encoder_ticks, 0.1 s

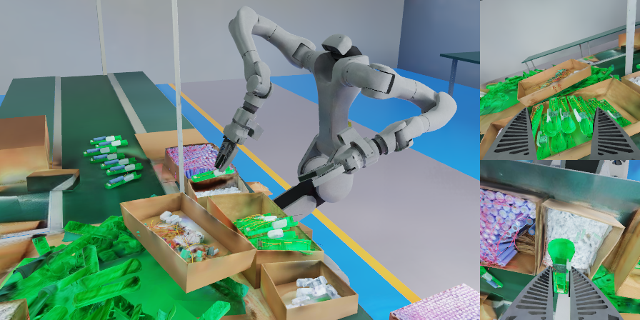R joints 41 -14 -129 -127 -8 -13 58, 465 -6 146, 46 -6 -88, -13 98 -13, 29. L joints 158 -5 -54 -157 -26 12 -31, 312 410 226, 94 -3 -35, -13 -95 -28, 119. Camera 1006 1684 818, -32 -88 -34, -94 34 0
2519,1891,577,602,1956,1900,2703,29,3844,1995,1428,261,1755,2189,1699,119

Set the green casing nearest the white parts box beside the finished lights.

2565,1799,492,585,1894,1974,2649,25,3844,1995,1428,261,1755,2189,1699,119
